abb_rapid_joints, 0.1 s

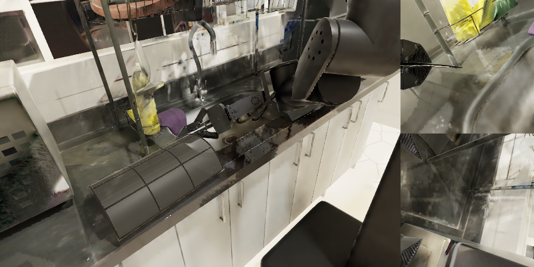R joints 34 -9 -60 -137 -4 39 75, 264 -452 278, 75 30 -60, 38 -93 1, 103. L joints 31 34 -21 -110 -70 72 -13, 263 507 82, 56 71 -43, -58 -3 -81, 4. Camera -272 788 462, 71 -47 -53, -60 -80 -10
T_ROB_R: MoveAbsJ [34.3,-8.6,-59.6,-137.0,-3.7,39.4,74.7], vmax, fine, tool0;
T_ROB_R: g_MoveTo 103.0;
T_ROB_L: MoveAbsJ [30.8,33.6,-20.7,-109.8,-70.2,72.3,-12.9], vmax, fine, tool0;
T_ROB_L: g_MoveTo 3.5;

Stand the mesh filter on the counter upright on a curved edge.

T_ROB_L: MoveAbsJ [30.9,33.7,-20.6,-110.1,-70.4,72.3,-12.6], vmax, fine, tool0;
T_ROB_L: g_MoveTo 0.0;
